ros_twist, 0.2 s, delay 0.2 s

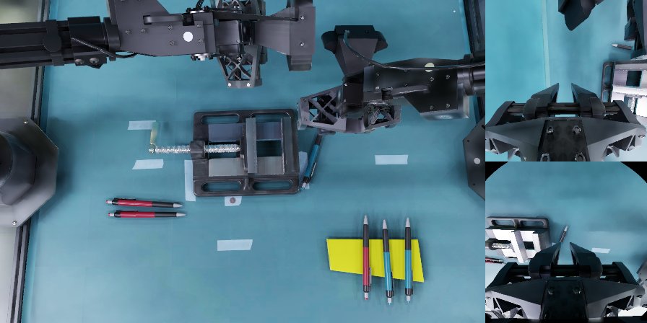R 64 -131 78, 8 9 -99, 3 -100 -9, 19. L 188 -8 168, 46 -35 -82, -87 0 -49, 27. Camera -156 1 782, 22 3 -98, -1 -100 -4

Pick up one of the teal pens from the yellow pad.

right_twist: {linear: {x: 0.002, y: 0.009, z: -0.035}, angular: {x: -0.06, y: 0.09, z: -0.33}}
right_gripper: {position: 0.020}
left_twist: {linear: {x: 0.000, y: 0.000, z: 0.000}, angular: {x: 0.00, y: 0.00, z: 0.00}}
left_gripper: {position: 0.027}
